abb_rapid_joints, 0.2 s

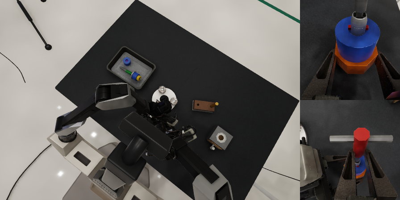R joints 61 98 -72 46 -63 84, 292 -141 130, 58 -26 -77, -44 -90 -3, 15. L joints -49 123 -77 -13 -36 29, 264 -117 35, -23 -88 -42, -93 6 37, 50. Camera 208 -21 855, 18 13 -98, 59 -80 0
T_ROB_R: MoveAbsJ [60.9,98.1,-72.5,46.3,-62.7,83.8], vmax, fine, tool0;
T_ROB_R: g_MoveTo 14.6;
T_ROB_L: MoveAbsJ [-48.7,123.1,-76.7,-12.5,-36.2,29.3], vmax, fine, tool0;
T_ROB_L: g_MoveTo 50.0;

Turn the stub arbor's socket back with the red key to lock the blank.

T_ROB_R: MoveAbsJ [59.2,87.3,-53.9,14.9,-58.2,56.7], vmax, fine, tool0;
T_ROB_R: g_MoveTo 0.0;
T_ROB_L: MoveAbsJ [-47.9,123.6,-78.8,-10.0,-38.1,30.8], vmax, fine, tool0;
T_ROB_L: g_MoveTo 9.4;
